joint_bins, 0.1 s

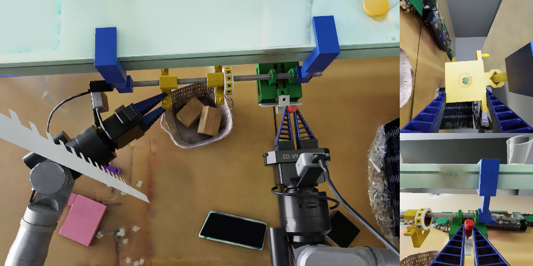R joints -37 -66 64 -146 44 82 2, 439 -180 357, 99 6 8, 6 -100 1, 14. L joints -17 35 -8 -100 113 36 74, 486 83 287, 63 -77 0, -1 0 100, 62. Camera 253 2 924, 24 0 -97, 0 -100 0

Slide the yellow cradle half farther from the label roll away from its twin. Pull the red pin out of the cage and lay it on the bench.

128 128 128 129 128 128 128 0 130 129 135 131 133 135 132 52
